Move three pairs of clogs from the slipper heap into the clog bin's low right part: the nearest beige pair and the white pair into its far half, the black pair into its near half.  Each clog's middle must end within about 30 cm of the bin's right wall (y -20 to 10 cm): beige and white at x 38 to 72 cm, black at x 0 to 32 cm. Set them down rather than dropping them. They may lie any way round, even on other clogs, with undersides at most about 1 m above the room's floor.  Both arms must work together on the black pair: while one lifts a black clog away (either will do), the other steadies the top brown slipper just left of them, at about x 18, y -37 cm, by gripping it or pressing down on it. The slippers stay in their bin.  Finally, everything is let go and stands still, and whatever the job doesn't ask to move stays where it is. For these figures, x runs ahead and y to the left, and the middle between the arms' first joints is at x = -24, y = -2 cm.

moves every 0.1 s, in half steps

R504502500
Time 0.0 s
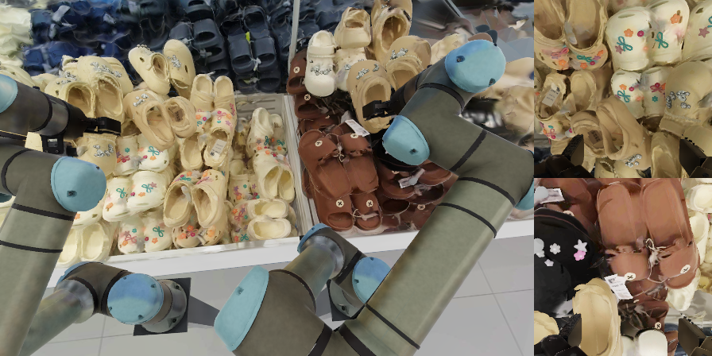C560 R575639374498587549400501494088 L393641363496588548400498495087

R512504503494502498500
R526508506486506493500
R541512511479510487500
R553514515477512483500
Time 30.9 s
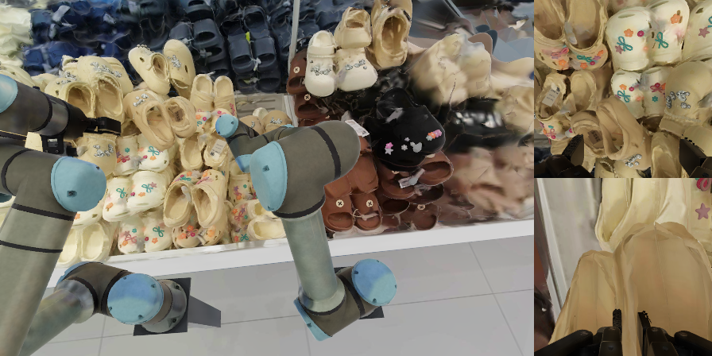C560 R496741424536586535408539499017 L393641363496588548400498495087

R500508498
R500508498
R500508498
R500508498
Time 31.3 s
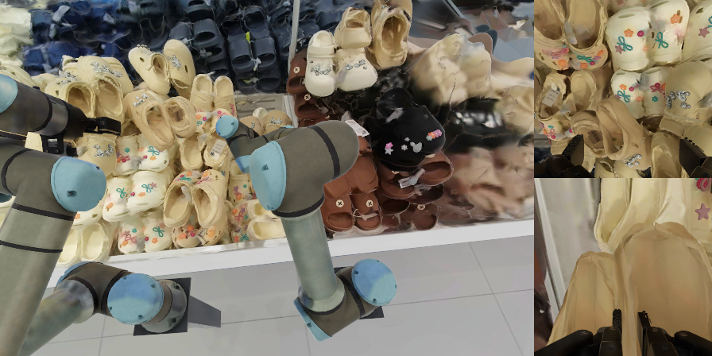C560 R496742424536586535408539499017 L393641363496588548400498495087

R500506498
R500506500
R500506500
R500508500
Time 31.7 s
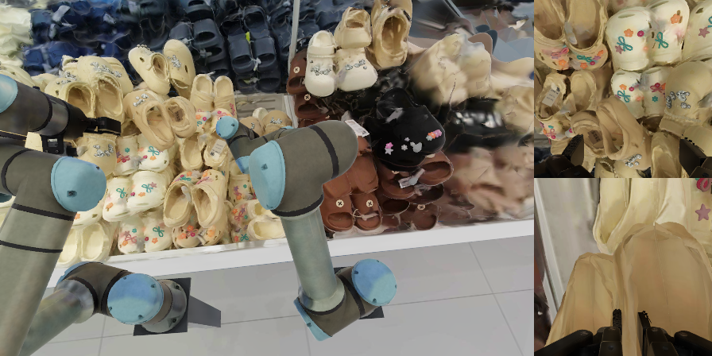C560 R496743424536586535408539499017 L393641363496588548400498495087

R500506500
R500504500
hold
hold
hold
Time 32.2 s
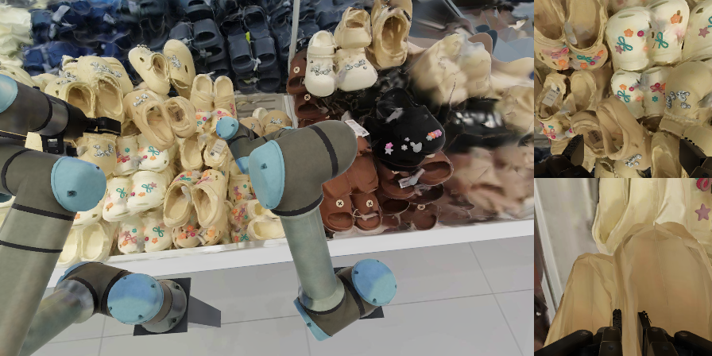C560 R496744424536586535408539499017 L393641363496588548400498495087

R500502498500500500524
R500502498500500500524
R500500498500500500524
R500500500500500500514
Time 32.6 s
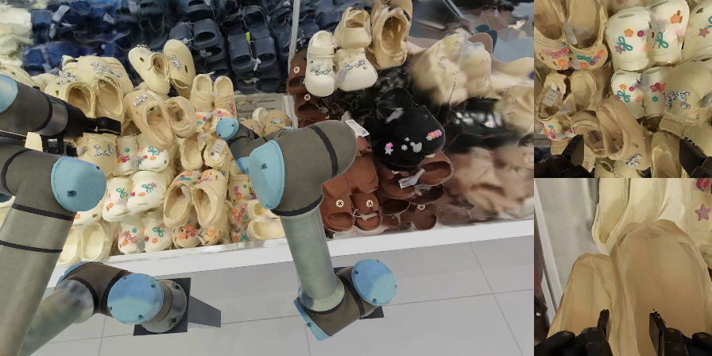C560 R496744424536586535408539499041 L393641363496588548400498495087

hold
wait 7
R491476489
R481450481
R479420487500502502513
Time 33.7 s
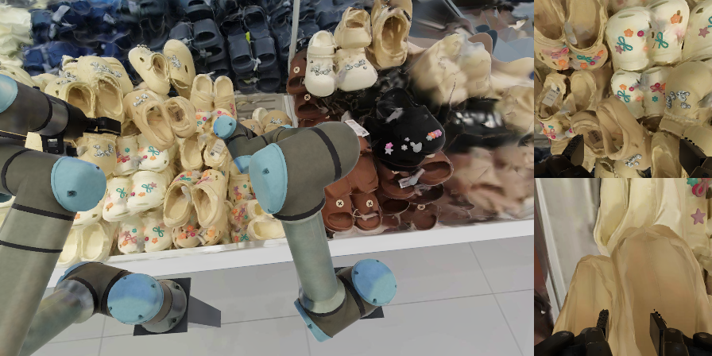C560 R494739422536587535408539499041 L393641363496588548400498495087

R486408499500502504513
R497394518498502506512
R506386526498502506500
R512382537498504506500
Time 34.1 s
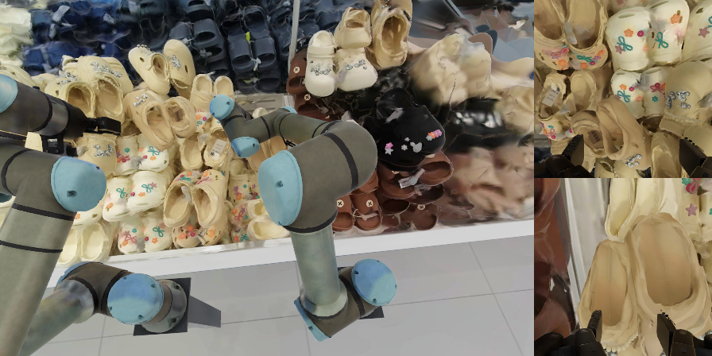C560 R493720425534588533407536500054 L393641363496588548400498495087

R512384535498504506500
R516386541498504508500
R519388543498502508500
R527390550498502508500
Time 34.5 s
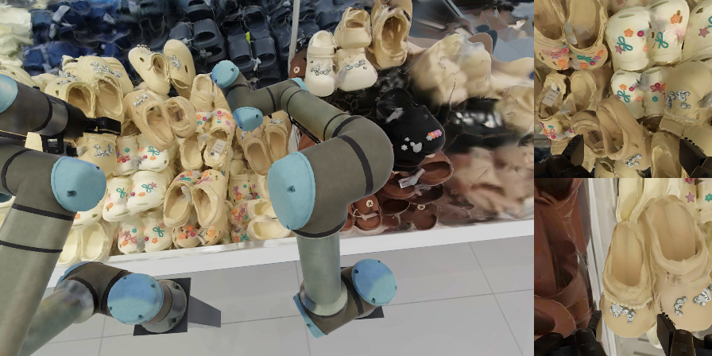C560 R496700432531590531405532502054 L393641363496588548400498495087

R529392552498502506500
R535398558498504506500
R536400560498504506500
R540404563498504506500
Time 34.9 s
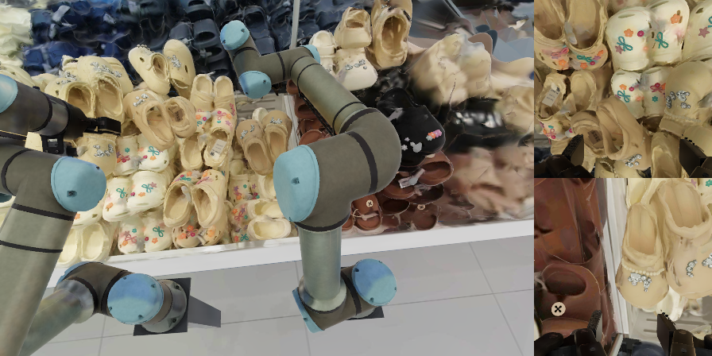C560 R503681443528592529404528503054 L393641363496588548400498495087

R540408563496502506500
R540410565496502508500
R540408565496502508500
R542408565498504508500
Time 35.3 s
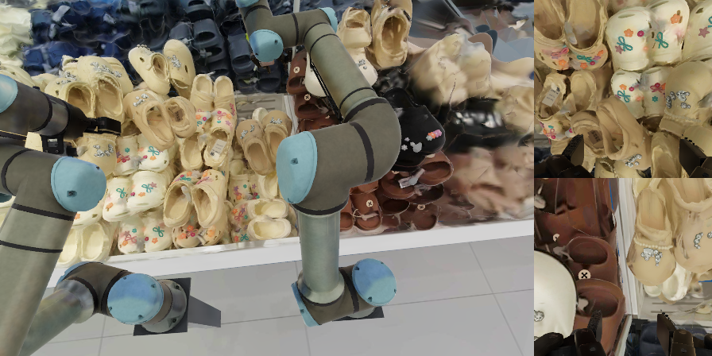C560 R510664455524593526403524504054 L393641363496588548400498495087

R542408565498504506500
R542410565496504506500
R540410565496502506500
R526446540
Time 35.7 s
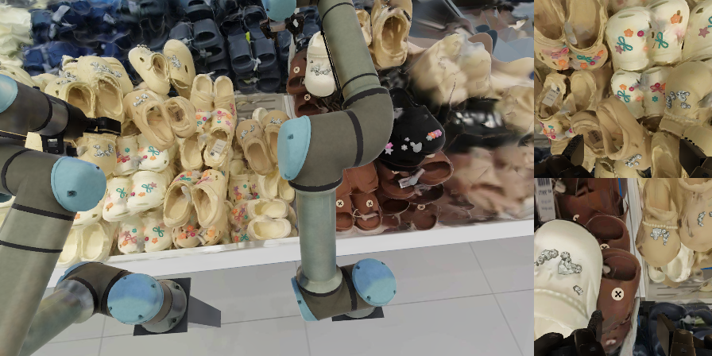C560 R517647466521595524402521506054 L393641363496588548400498495087

R511480517
hold
R500496498
hold
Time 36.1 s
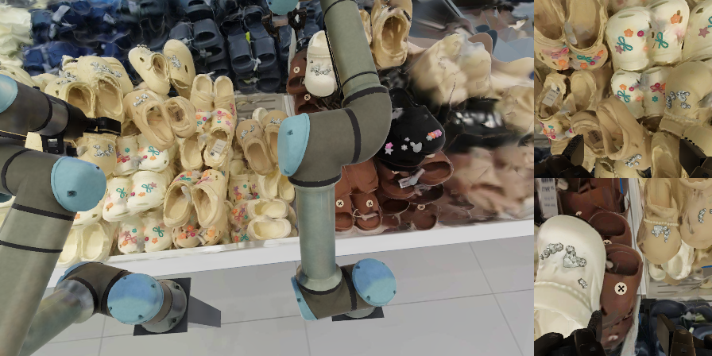C560 R518647468521595523402520506054 L393641363496588548400498495087

hold
R500494500
R500494500
R500496500
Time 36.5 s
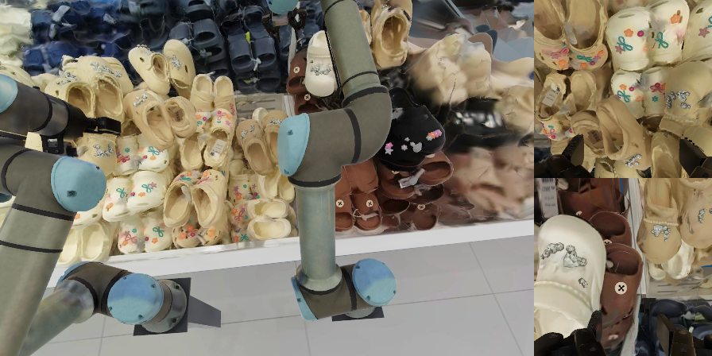C560 R518646468521595523402520506054 L393641363496588548400498495087

hold
hold
R542518531
R627554584504498504500
R666570604504496504500
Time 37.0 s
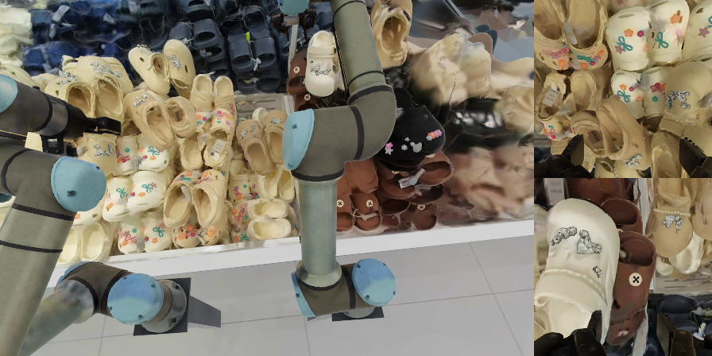C560 R531651476520595525402519505054 L393641363496588548400498495087

R612548565
R533518518
hold
hold
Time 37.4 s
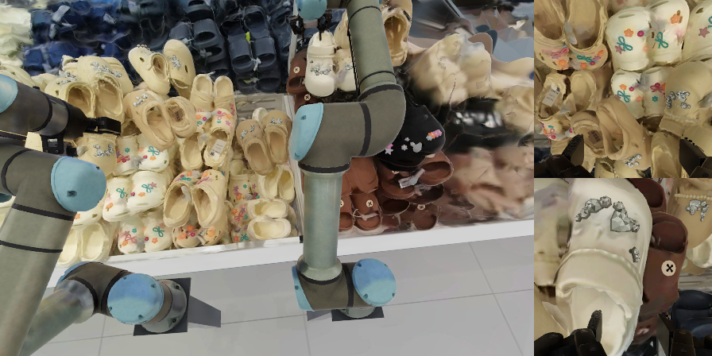C560 R540656481519595525402518504054 L393641363496588548400498495087

hold
hold
R500510502
R502522504500502498500
R504530504
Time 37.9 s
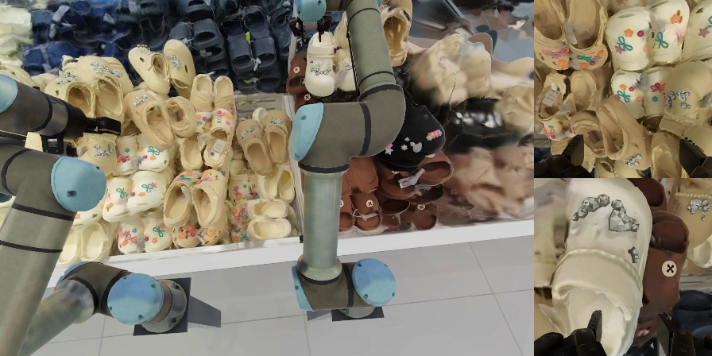C560 R540658482519595525402518504054 L393641363496588548400498495087

R506530506
R506534508500502500500
R508526508
R510530507
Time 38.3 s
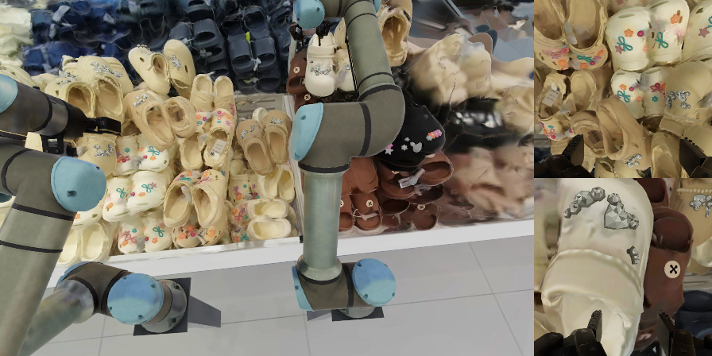C560 R541663483520595526402519506054 L393641363496588548400498495087

R510532507
R508530506
R506522506
R506518504
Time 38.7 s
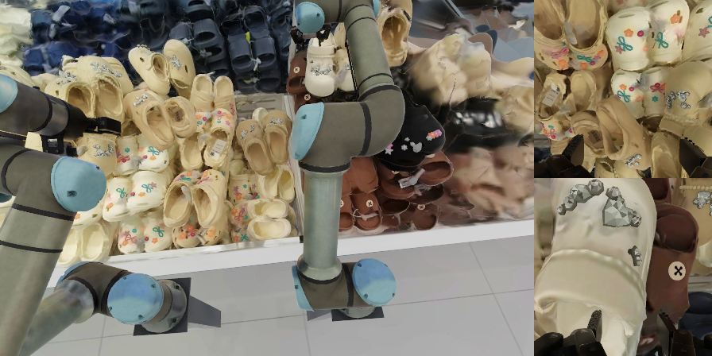C560 R542666484520595526402519506054 L393641363496588548400498495087

R504514504498500500460
R504510502498500500460
R502506502498500500460
R502504500500500500465
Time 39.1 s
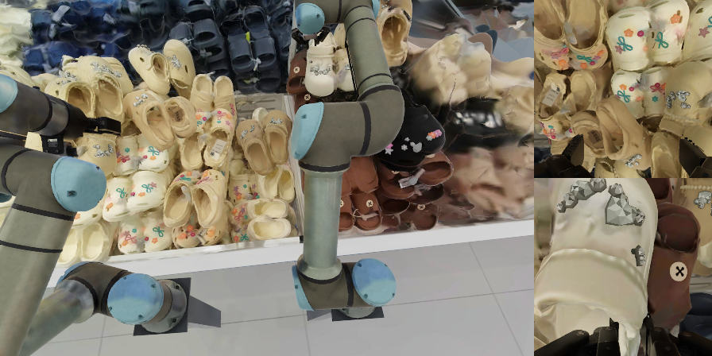C560 R542667484520595525402519506022 L393641363496588548400498495087

R502504500500500500478
R502504500500500500478
R502504500498500500478
R502504500
